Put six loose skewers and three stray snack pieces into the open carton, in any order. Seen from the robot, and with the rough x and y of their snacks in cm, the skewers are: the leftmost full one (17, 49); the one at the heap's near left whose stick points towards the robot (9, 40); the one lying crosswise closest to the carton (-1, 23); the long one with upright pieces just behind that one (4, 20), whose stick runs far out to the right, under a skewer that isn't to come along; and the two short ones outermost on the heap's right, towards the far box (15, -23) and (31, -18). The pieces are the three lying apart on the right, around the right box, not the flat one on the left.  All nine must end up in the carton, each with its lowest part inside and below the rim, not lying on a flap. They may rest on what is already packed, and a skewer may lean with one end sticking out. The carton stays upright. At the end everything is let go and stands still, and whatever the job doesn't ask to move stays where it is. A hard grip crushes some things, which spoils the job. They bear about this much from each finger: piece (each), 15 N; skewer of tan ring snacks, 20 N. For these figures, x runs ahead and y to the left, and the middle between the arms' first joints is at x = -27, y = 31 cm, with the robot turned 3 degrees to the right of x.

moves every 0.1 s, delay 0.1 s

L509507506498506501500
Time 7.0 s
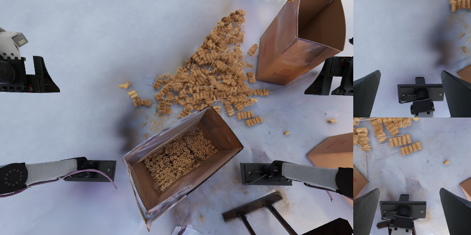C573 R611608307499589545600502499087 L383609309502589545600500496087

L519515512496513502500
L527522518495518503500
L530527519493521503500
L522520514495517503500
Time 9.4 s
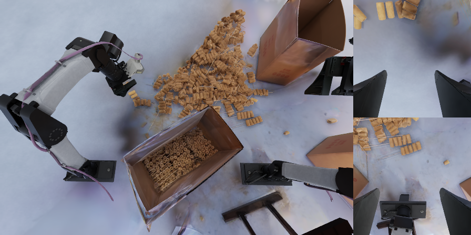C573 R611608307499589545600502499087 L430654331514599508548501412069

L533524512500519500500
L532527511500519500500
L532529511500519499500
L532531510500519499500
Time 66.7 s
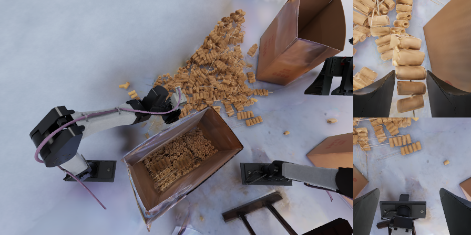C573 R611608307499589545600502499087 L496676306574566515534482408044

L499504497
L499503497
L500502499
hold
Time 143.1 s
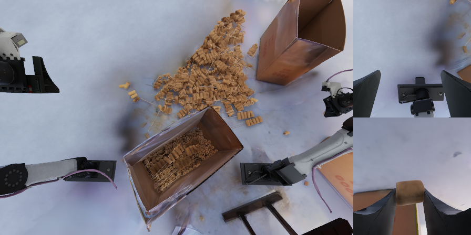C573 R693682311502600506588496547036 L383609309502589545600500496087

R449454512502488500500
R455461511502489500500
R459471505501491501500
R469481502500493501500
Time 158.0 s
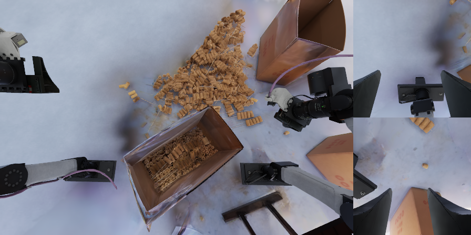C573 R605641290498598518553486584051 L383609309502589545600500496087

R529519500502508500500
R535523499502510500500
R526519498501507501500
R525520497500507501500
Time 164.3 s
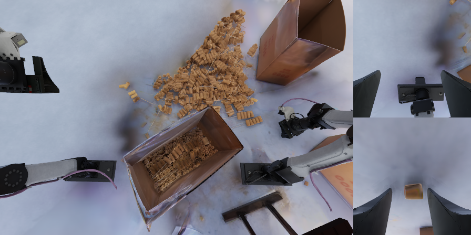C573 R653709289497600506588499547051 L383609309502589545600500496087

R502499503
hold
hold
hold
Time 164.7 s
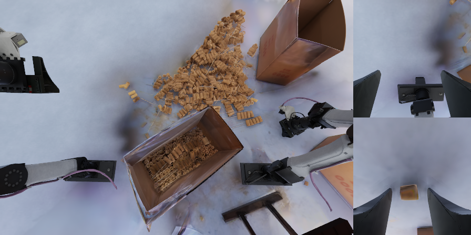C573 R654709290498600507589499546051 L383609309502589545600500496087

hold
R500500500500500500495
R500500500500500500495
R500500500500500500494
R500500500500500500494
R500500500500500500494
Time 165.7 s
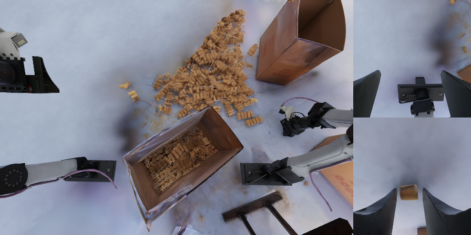C573 R654709290498600507589499546035 L383609309502589545600500496087

R500500500500500500494
R500500500500500500494
R500500500500500500494
R500500500500500500494
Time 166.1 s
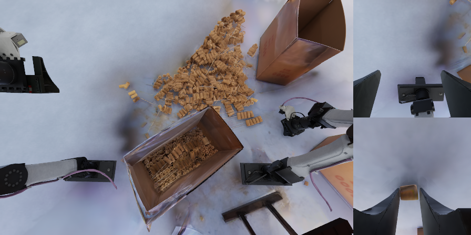C573 R654709290498600507589499546027 L383609309502589545600500496087

R500500500500500500494
R500500500500500500494
R500500500500500500495
R500500500500500500495
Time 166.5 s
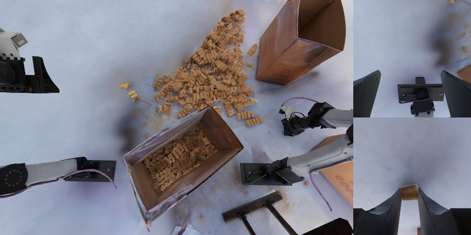C573 R654709290498600507589499546023 L383609309502589545600500496087

R500496500500500500507
R500492500
R500483499
R501475500
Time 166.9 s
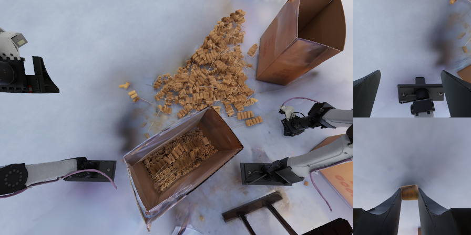C573 R653709289497600506589500546023 L383609309502589545600500496087

R490463507502496499500
R479455514504492498500
R464450517505488498500
R454449514505486499500
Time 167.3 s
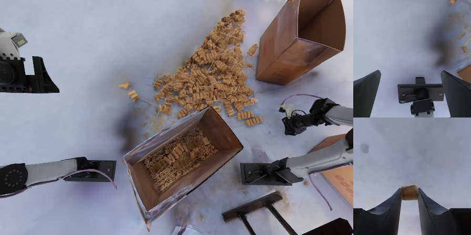C573 R647699291495600504585502552023 L383609309502589545600500496087

R447451508503486501500
R444453504503487502500
R462470501503492502500
R481485500504498502500
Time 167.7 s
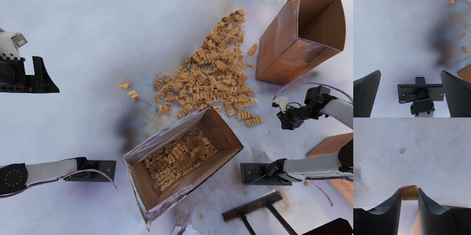C573 R631683295495600505575500567023 L383609309502589545600500496087

R493497496
R495499494
R495499494
R496499494
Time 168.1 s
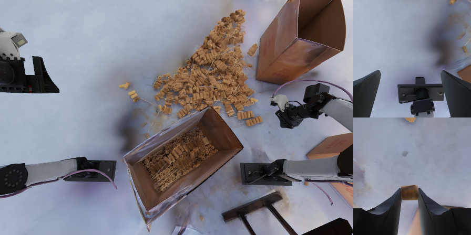C573 R629681296495600507574499567023 L383609309502589545600500496087

R496499495
R498499497
R499500498
hold
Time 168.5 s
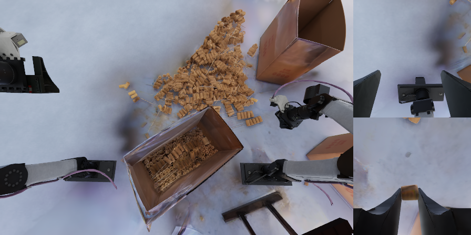C573 R628680295493600507574500567023 L383609309502589545600500496087

hold
hold
hold
R490491500500497500500
R480483501500494501500
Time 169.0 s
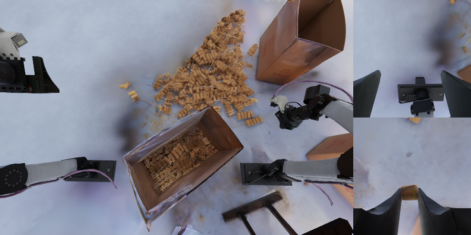C573 R628680294493600507574501567023 L383609309502589545600500496087

R466471503502490501500
R457463507504487501500
R451456510506486501500
R450452512507486502500
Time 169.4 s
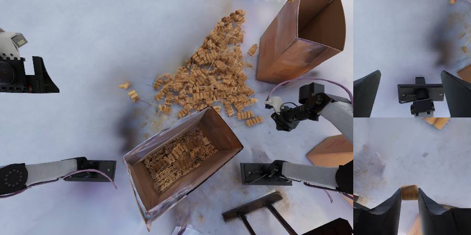C573 R616672291490599503566504575023 L383609309502589545600500496087

R449451510508486502500
R448452508508487503500
R447452505508487503500
R446452503508487504500
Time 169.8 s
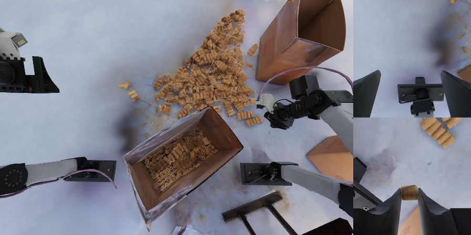C573 R599657290487599505550502586023 L383609309502589545600500496087

R445452500508487504500
R445451497507487505500
R445452495507486505500
R445453493508486505500
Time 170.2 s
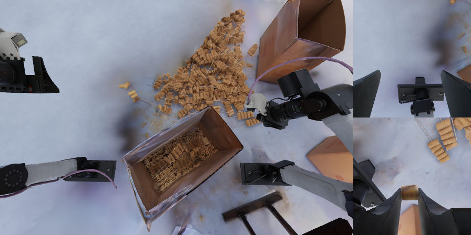C573 R581642288483598508533498594023 L383609309502589545600500496087

R444455491507486505500
R443457489507486505500
R449466491506489504500
R456474492505491502500
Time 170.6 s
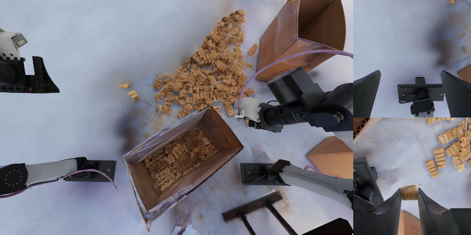C573 R563627282474596511514493599023 L383609309502589545600500496087

R461478493504492501500
R472484498504495500500
R470488497505494500500
R466489495505492500500
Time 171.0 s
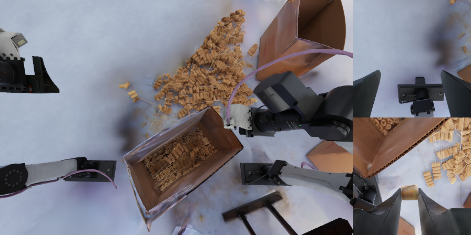C573 R552620278470595510504491599023 L383609309502589545600500496087

R458489492505490500500
R469492496504493500500
R469500497505493499500
R464505496505492499500
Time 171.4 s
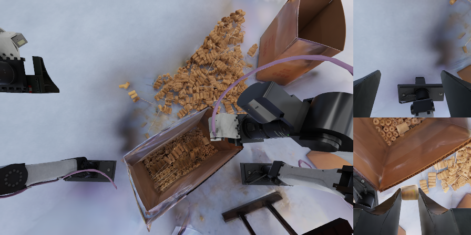C573 R541618274469595509493488599023 L383609309502589545600500496087

R455509494506489499500
R465507499505493499500
R471514502505493498500
R471521505505493498500
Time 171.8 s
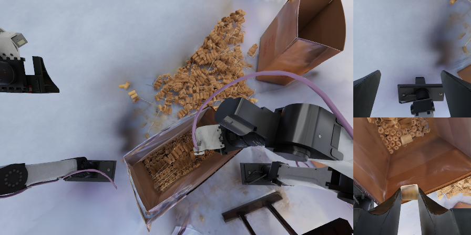C573 R532622270470595507483487598023 L383609309502589545600500496087

R468531503505490496500
R478530502503492494500
R483535503503492493500
R484538505504492494500
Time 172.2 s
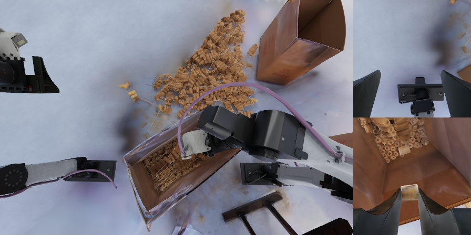C573 R524629270470595507476486596023 L383609309502589545600500496087

R484545504504490492500
R488537503503492492500
R491537502503492492500
R491540502503492494500
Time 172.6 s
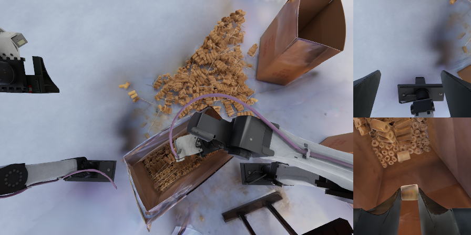C573 R521640270475597506470486594023 L383609309502589545600500496087

R492547501502491492500
R495539501502492492500
R497538500502492493500
R497540499502492494500
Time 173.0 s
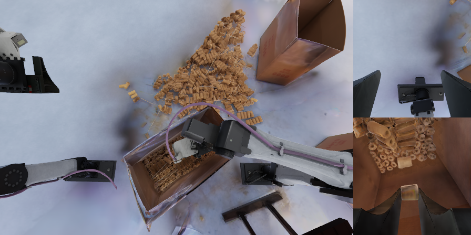C573 R521652270479598504464488592023 L383609309502589545600500496087

R499547498501492492500
R500539498501493492500
R502539498501493492500
R502537498501493494500
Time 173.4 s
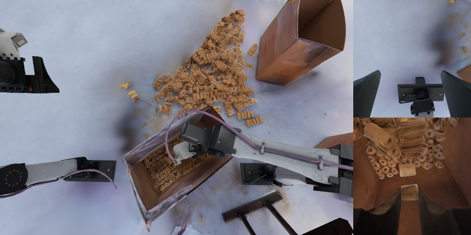C573 R522663269484599502459491591023 L383609309502589545600500496087

R503539497501494493500
R504536497500494493500
R502530497500494494500
R501525498500495496500
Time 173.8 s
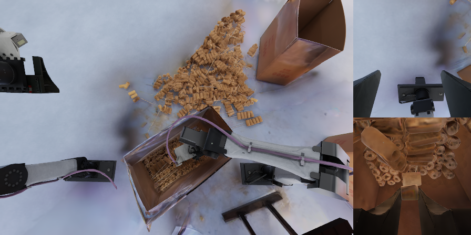C573 R523673268489599501456494589023 L383609309502589545600500496087

R500522499500495496500
R500520498500496496500
R500519498500496497500
R500519498500496497500
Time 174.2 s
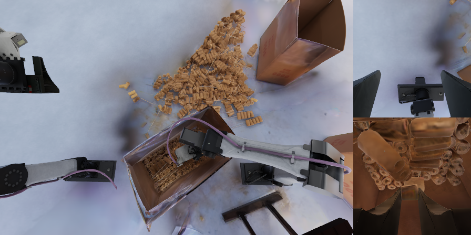C573 R525677268491600500454496589023 L383609309502589545600500496087

R500518498500496497500
R500518498500496497500
R499516498500496497500
R499513498500496497500
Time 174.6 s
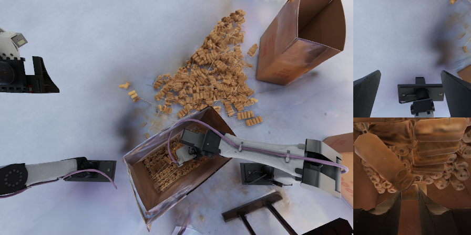C573 R525680268493600499453497588023 L383609309502589545600500496087

R498511499500497498500
R497510499500497499500
R497510499500497498500
R498509498500497498500
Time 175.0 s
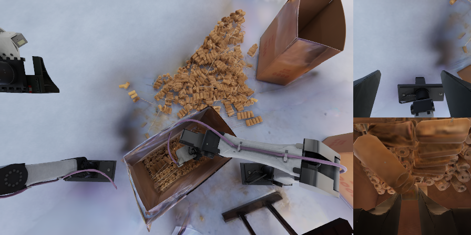C573 R525681268493600499453497588023 L383609309502589545600500496087

R498507498500497499500
R497503499
hold
hold
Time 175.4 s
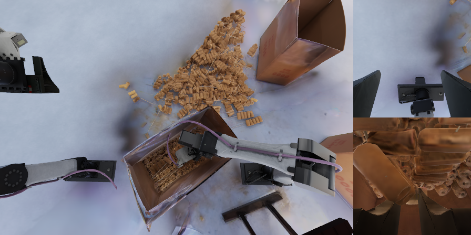C573 R525683268494600499451498587023 L383609309502589545600500496087

hold
R500501500500500499516
R500501500500500499516
R500500500501501500510
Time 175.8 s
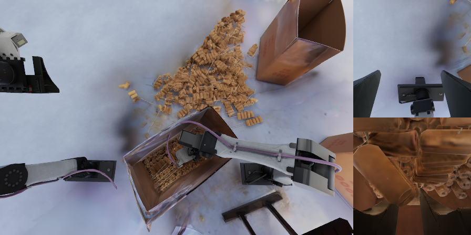C573 R525683267495600499450498587033 L383609309502589545600500496087

R500498501
R500498501
R501498501
R497486503501502502500
R494473504502502504500
R487454507503504508500
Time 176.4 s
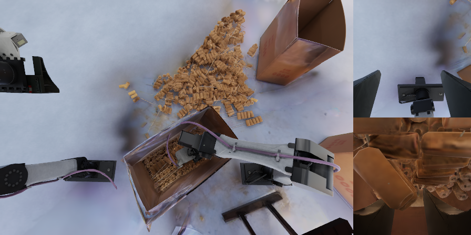C573 R525683267496600499450499587038 L383609309502589545600500496087

R478435510504505513500
R475422512505507517500
R479418511504508518500
R487418509503509517500
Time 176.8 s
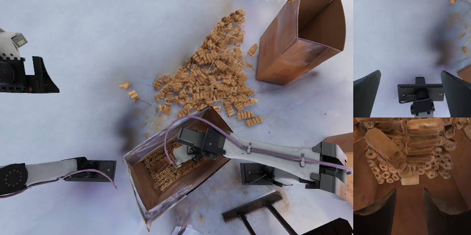C573 R521667268488599501453493588038 L383609309502589545600500496087

R492418508502511516500
R501419506500513517500
R507419504499514517500
R521423502498516517500
